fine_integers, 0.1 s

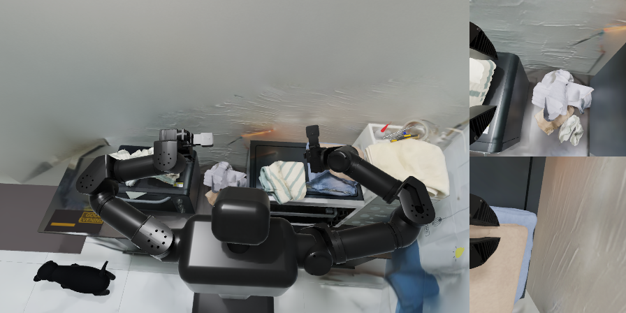R 470 -341 458, 63 -27 -73, -1 -94 34, 13. L 415 210 487, 32 -10 -94, -95 -7 -31, 55. Camera -170 19 1421, 52 1 -85, 4 -100 2
46998,-34090,45765,26443,1579,9350,1261,41520,21025,48679,-21447,20372,-4553,5524

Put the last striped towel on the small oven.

47123,-33905,49540,26357,1546,9487,0,42469,17689,48239,-22145,20949,-4617,5493
